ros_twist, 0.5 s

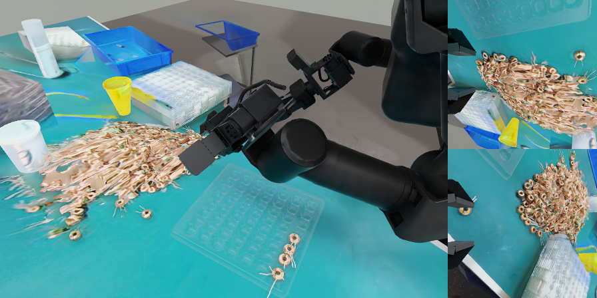R 288 -88 109, 67 29 -68, 41 -91 1, 45. L 355 218 190, 56 -42 -71, 74 -12 66, 43. Camera 110 691 590, 33 -71 -63, -91 -42 0

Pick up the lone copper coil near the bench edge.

right_twist: {linear: {x: -0.010, y: 0.060, z: -0.107}, angular: {x: -0.02, y: 0.07, z: 0.17}}
right_gripper: {position: 0.044}
left_twist: {linear: {x: -0.016, y: -0.024, z: -0.048}, angular: {x: -0.93, y: 0.52, z: 0.63}}
left_gripper: {position: 0.042}
